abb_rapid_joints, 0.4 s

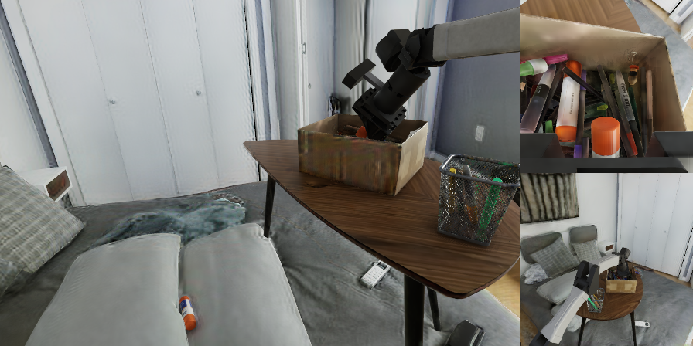R joints -2 151 144 -43 -8 -32, 628 -19 63, 63 12 -76, 46 -85 25, 25. Camera 32 465 304, 88 -28 -39, -32 -94 -6
MoveAbsJ [-1.8,151.0,143.8,-43.3,-8.0,-32.1], vmax, fine, tool0;
g_MoveTo 25.1;

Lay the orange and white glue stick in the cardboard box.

MoveAbsJ [-1.8,150.2,142.7,-43.0,-7.7,-31.7], vmax, fine, tool0;
g_MoveTo 39.0;
